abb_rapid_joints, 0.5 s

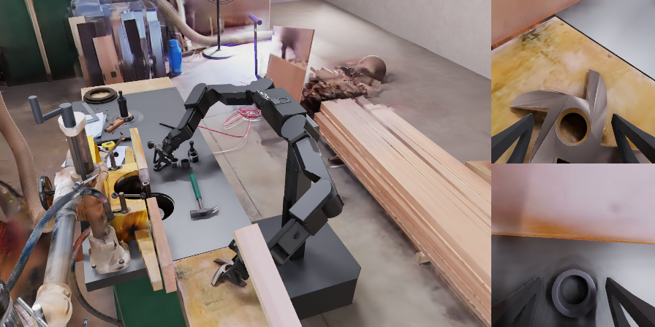R joints -69 47 93 -95 -92 -46 27, 655 -260 25, 61 3 -79, 5 -100 0, 68. L joints 52 -77 -81 62 55 -49 11, 518 503 28, 58 -54 -61, -69 -73 -1, 84. Torso joints 100. Base. Camera 831 1559 1249, -28 -78 -56, -94 33 0
T_ROB_R: MoveAbsJ [-68.7,46.6,93.2,-95.2,-91.8,-45.8,27.0], vmax, fine, tool0;
T_ROB_R: g_MoveTo 68.1;
T_ROB_L: MoveAbsJ [51.7,-77.2,-81.0,62.2,55.3,-49.5,11.3], vmax, fine, tool0;
T_ROB_L: g_MoveTo 84.0;
Set_torso [100.0];
Set_base [0.0,0.0,0.0];

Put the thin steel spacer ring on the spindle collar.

T_ROB_R: MoveAbsJ [-68.1,46.5,93.2,-95.1,-91.8,-45.8,26.9], vmax, fine, tool0;
T_ROB_R: g_MoveTo 67.3;
T_ROB_L: MoveAbsJ [51.5,-77.2,-81.1,62.8,55.5,-48.7,10.9], vmax, fine, tool0;
T_ROB_L: g_MoveTo 85.4;
